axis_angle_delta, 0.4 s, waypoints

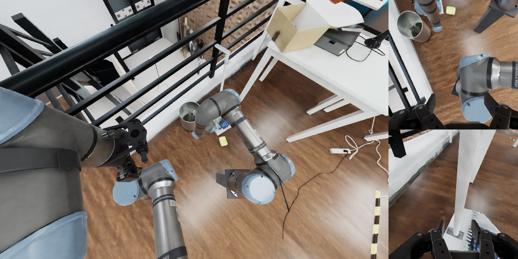R 676 -244 230, 56 -51 -66, -57 -81 14, 53. L 122 189 922, 0 0 -100, -92 -38 0, 88. Camera 78 -7 1322, 33 0 -94, -1 -100 0

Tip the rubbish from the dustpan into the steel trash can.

right position: 3.1 -3.4 -4.4; rotation: -0.45 0.88 -0.16 0.2; gripper: 5.3
left position: 0.0 0.0 0.0; gripper: 8.7
